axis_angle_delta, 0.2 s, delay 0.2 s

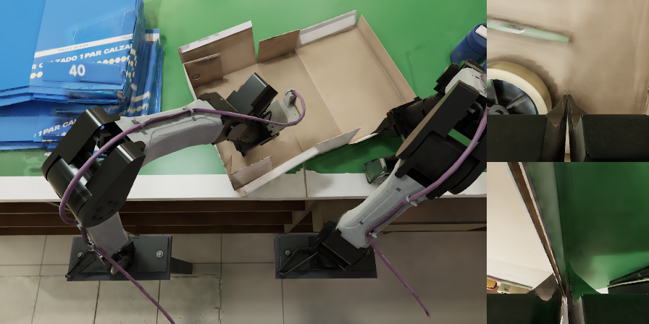R 285 -378 20, 12 28 -95, -91 -36 -22, 3. L 257 -70 19, 17 -42 -89, -93 -38 0, 0. Camera -50 -43 796, 32 0 -95, -1 -100 0

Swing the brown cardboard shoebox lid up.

right position: -0.6 0.9 4.6; rotation: -0.91 -0.39 -0.11 10.6; gripper: 0.0
left position: -0.7 0.7 -1.0; rotation: 0.62 0.66 0.43 1.6
